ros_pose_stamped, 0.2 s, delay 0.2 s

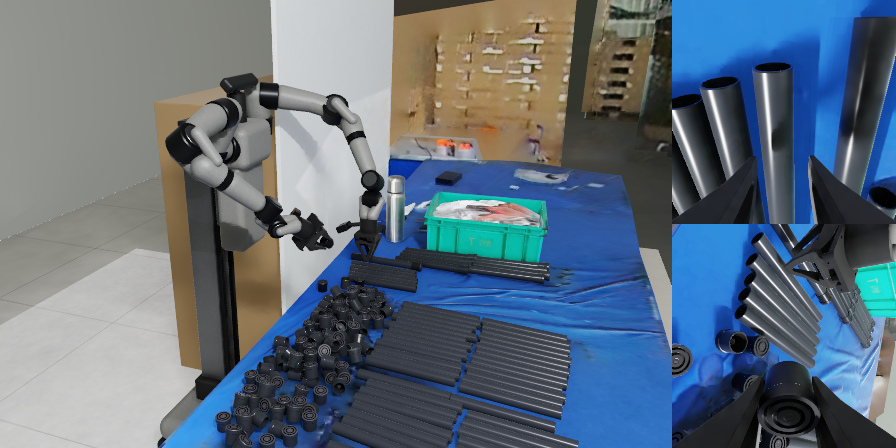R 320 -107 161, 45 67 -59, 55 31 78, 30. L 395 89 48, 1 1 -100, 9 100 1, 32. Camera 898 -1663 826, -31 89 -34, 94 33 0
right_pose: {position: {x: 0.3205, y: -0.1074, z: 0.1611}, orientation: {x: 0.379, y: 0.807, z: 0.447, w: 0.070}}
right_gripper: {position: 0.0303}
left_pose: {position: {x: 0.3952, y: 0.0892, z: 0.0481}, orientation: {x: 0.044, y: 0.999, z: 0.003, w: 0.006}}
left_gripper: {position: 0.0322}

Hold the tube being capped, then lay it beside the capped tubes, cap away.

right_gripper: {position: 0.0181}
left_pose: {position: {x: 0.3922, y: 0.0894, z: 0.0181}, orientation: {x: 0.044, y: 0.999, z: -0.003, w: 0.000}}
left_gripper: {position: 0.0319}
